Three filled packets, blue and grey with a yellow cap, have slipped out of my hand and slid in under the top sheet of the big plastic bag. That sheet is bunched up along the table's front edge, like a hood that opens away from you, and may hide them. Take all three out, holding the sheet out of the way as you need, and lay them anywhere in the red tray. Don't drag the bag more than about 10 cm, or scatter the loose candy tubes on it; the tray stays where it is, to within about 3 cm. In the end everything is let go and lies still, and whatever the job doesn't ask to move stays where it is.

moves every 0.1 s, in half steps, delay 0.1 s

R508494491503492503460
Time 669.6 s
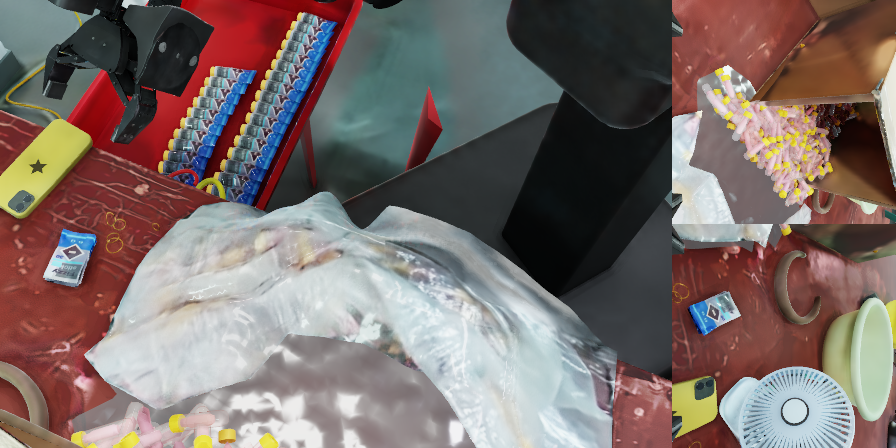C561 R421669369452559435420501560105e510662440 L575639251421558480474499597105e644652317

R517488483507484507460
R533480468513468512460
R547476457517458514478
R558472445522448518492
R565468435524442521500
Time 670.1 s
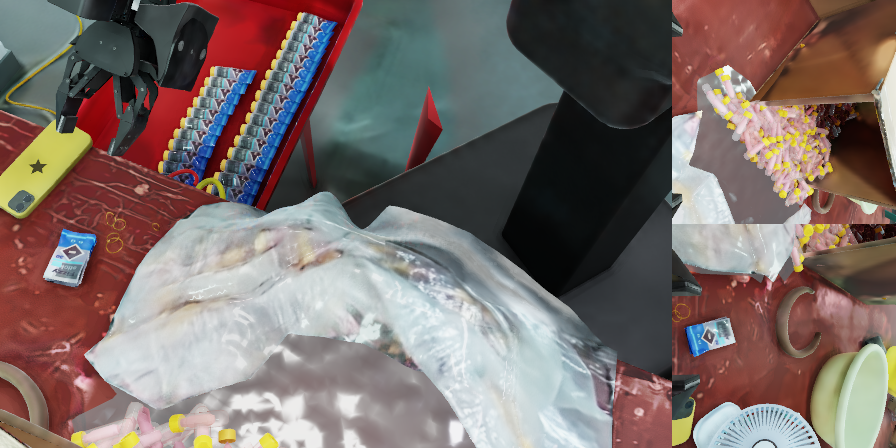C561 R430664361466562430407487534057e502656447 L575639251421558480474499597105e644652317

R571468429526440522500
R575470425524440521500
R582478418524440521500
R585482415524438521500
R591488408524438521500
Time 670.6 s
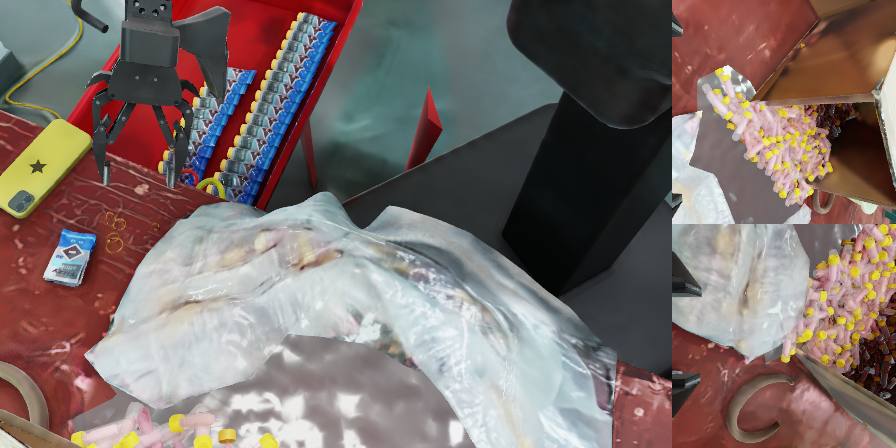C561 R450658342492574433407469478057e482642447 L575639251421558480474499597105e644652317

R591492402523440519500
R598496395523438519500
R597496393522438521500
R598496395522438521500
R598498395523440519500
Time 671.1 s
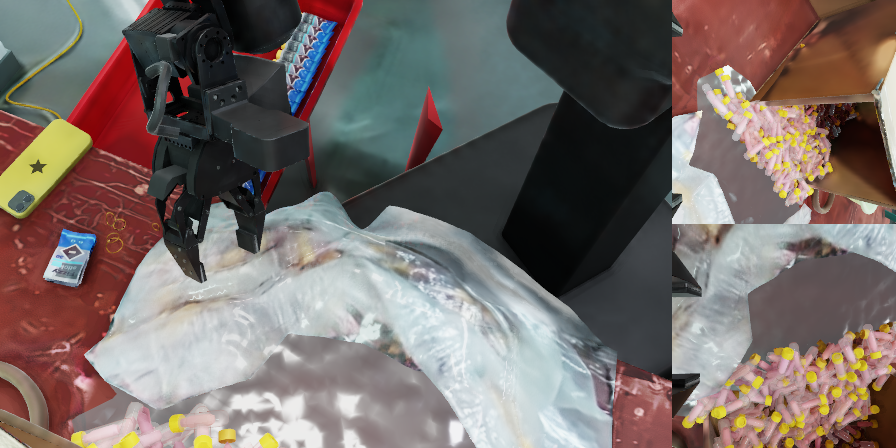C561 R474658318511586451439467428057e467631424 L575639251421558480474499597105e644652317

R589514405524442521500
R579528415524442521500
R561556437527444523500
R546576450529448525500
R532604470532452525500
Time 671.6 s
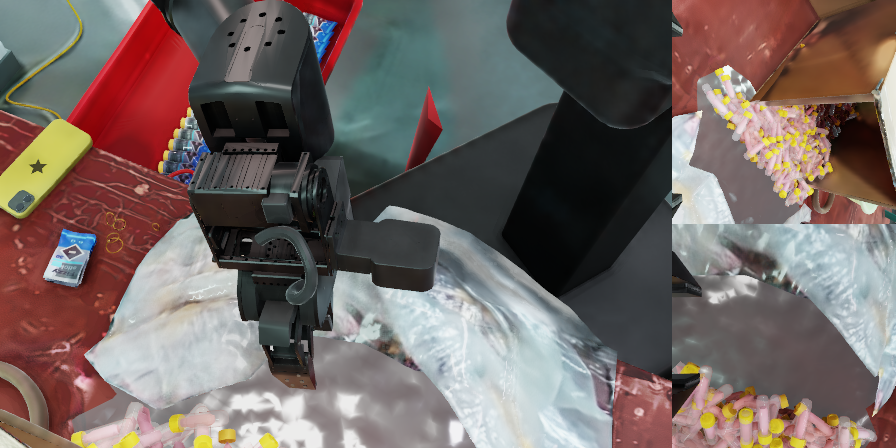C561 R493668299513597479489480403057e468623394 L575639251421558480474499597105e644652317

R524618481532452525500
R531604497526462516500
R545580505521474507500
R565546516514486494500e523504473
R583524524510494487500e514508488
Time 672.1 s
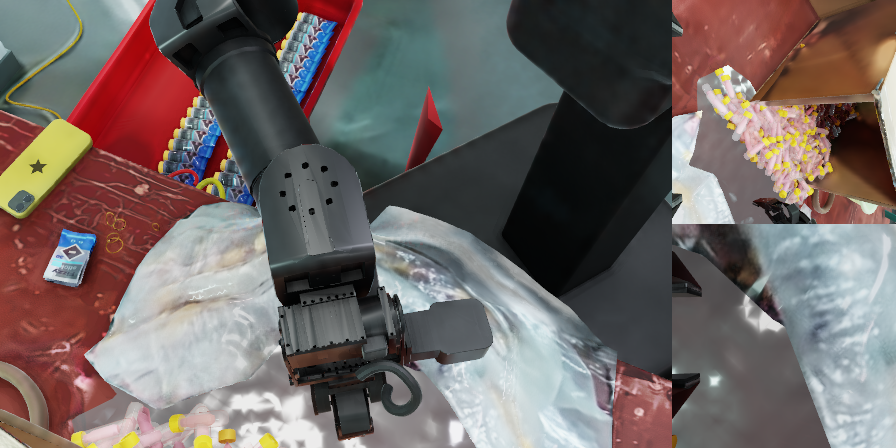C561 R505689298507600501519499402057e476623379 L575639251421558480474499597105e644652317

R585508527507496484500
R591502526505498480500
R593502528507500479500
R591500526505500477500
R574500521504500482500
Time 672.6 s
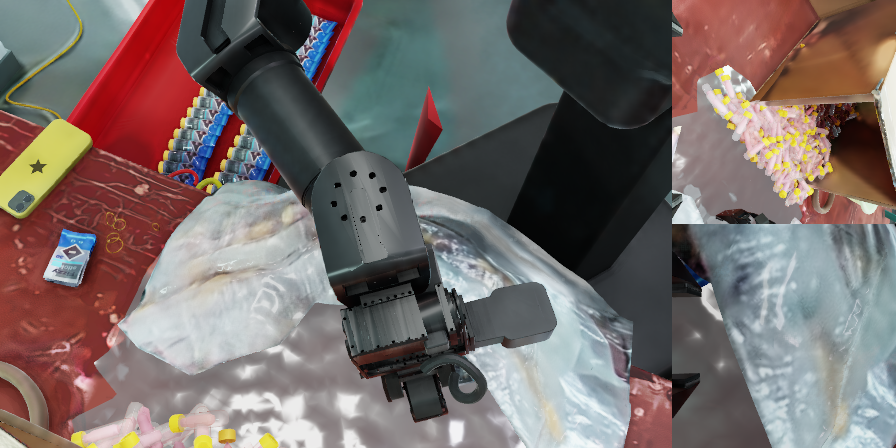C561 R526690304523597506520501402057e479627378 L575639251421558480474499597105e644652317

R554500516503500489500
R528500508e503500497
R511500503e497494497
hold
hold
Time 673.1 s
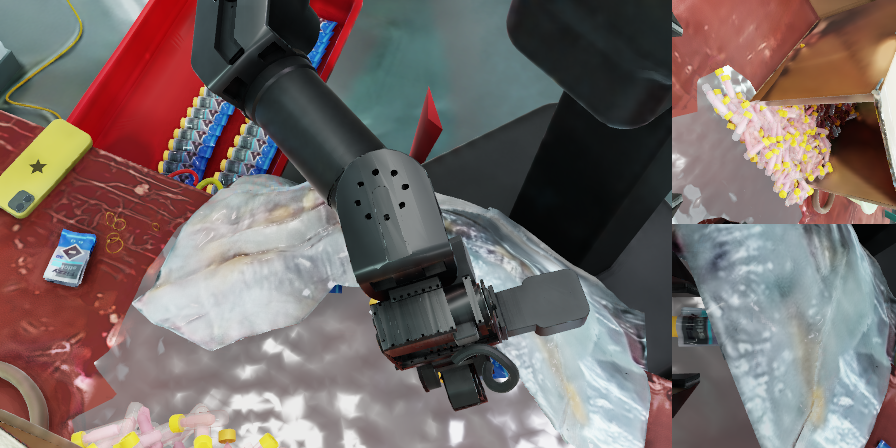C561 R532690306528596507519501402057e480630379 L575639251421558480474499597105e644652317

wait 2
R506508508
R510516515
R512526517
R510530513
R509528508
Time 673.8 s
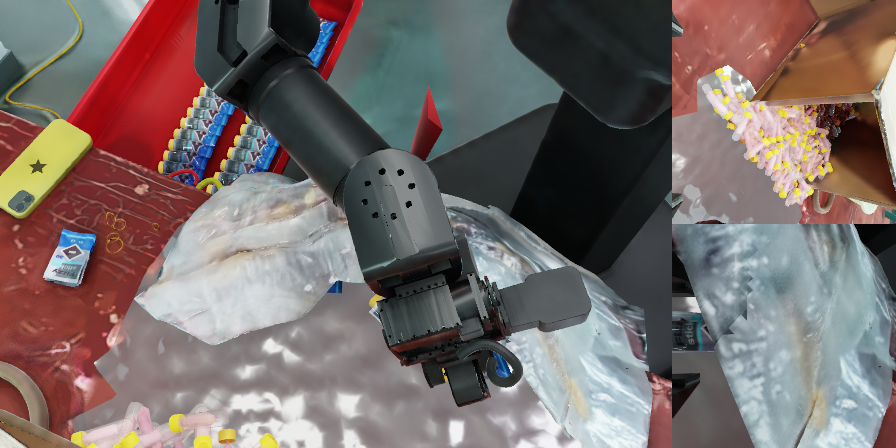C561 R535694308528596507520501402057e480631380 L575639251421558480474499597105e644652317

R509526505
R506516503
R504506501
hold
hold
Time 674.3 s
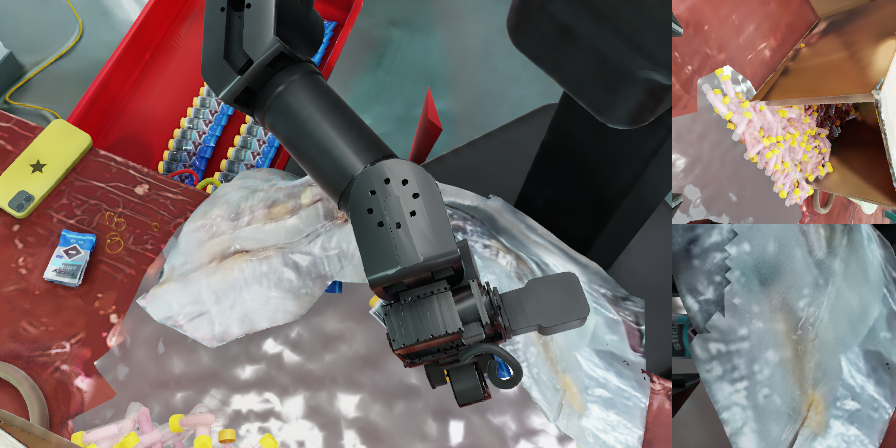C561 R535697309528596507519502402057e481632380 L575639251421558480474499597105e644652317

hold
hold
R501502501500500500460
R501502501500500500460
R500502500500500500464
R500502500500500500483
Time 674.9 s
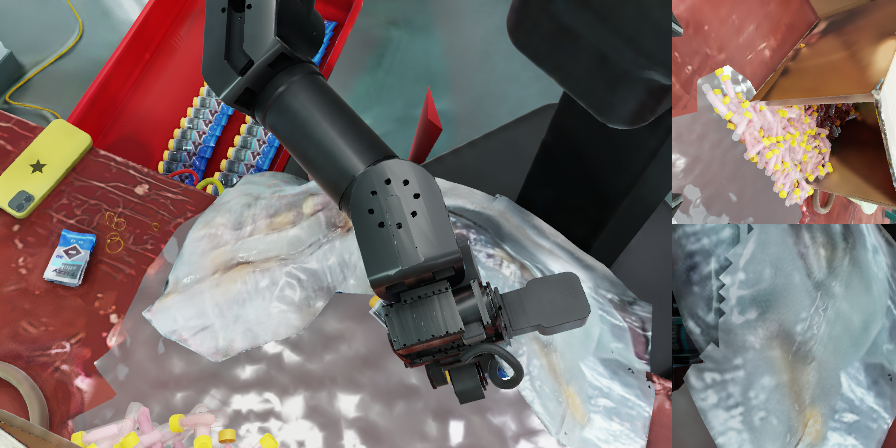C561 R535698309528596507519502402019e481633380 L575639251421558480474499597105e644652317

R500502500500500500491
R500500500500500500491
R489484497500500500491
R477468492
R449462481497500506490
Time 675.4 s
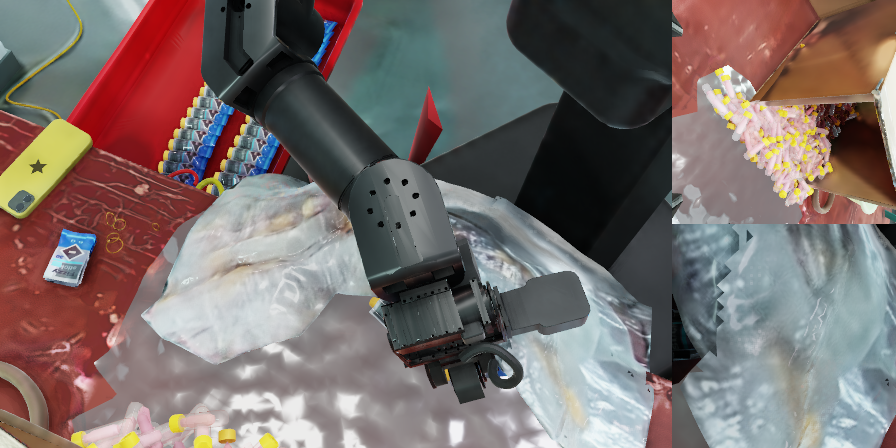C561 R534695309528596508520502402019e480631380 L575639251421558480474499597105e644652317

R426466470496500513490
R400476465495500520490
R389484460493500524490
R383488460492502526490
R385490461495500526490
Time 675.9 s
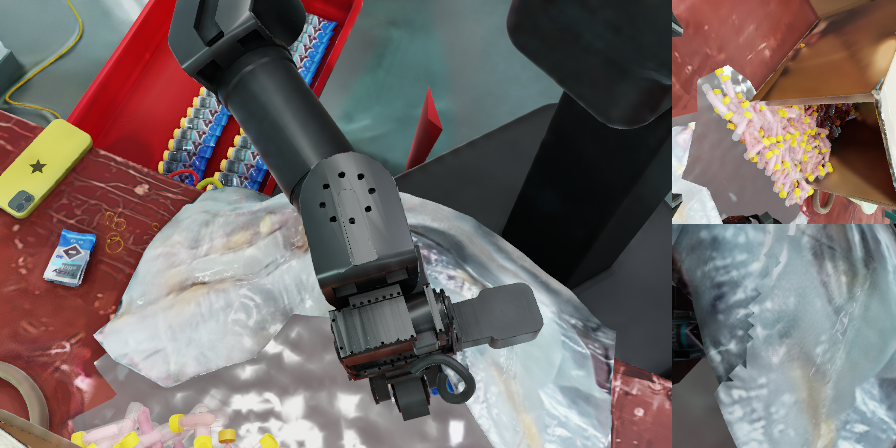C561 R512690300512599503521500402019e476623378 L575639251421558480474499597105e644652317

R403474468496500521490
R422460475496500518490
R457426484496500510490
R477400492
R491382492
